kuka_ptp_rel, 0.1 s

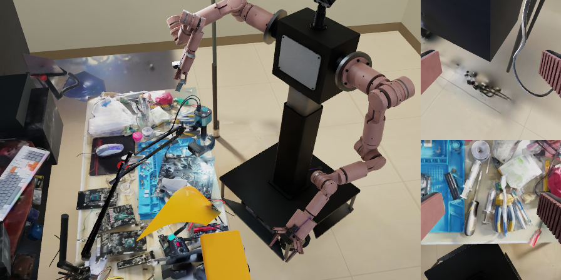R joints -38 55 78 -119 49 140 76, 461 -386 262, 32 -19 -93, -51 -86 0, 81. L joints -82 -99 94 -98 18 42 -25, 583 442 -7, 75 0 -67, 1 -100 1, 81. Torso joints 108. Base. Camera 1371 1023 1512, -45 -57 -69, -79 62 0

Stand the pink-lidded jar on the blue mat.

SET_base({forward 4.6, left -1.5, turn_left 0.34})
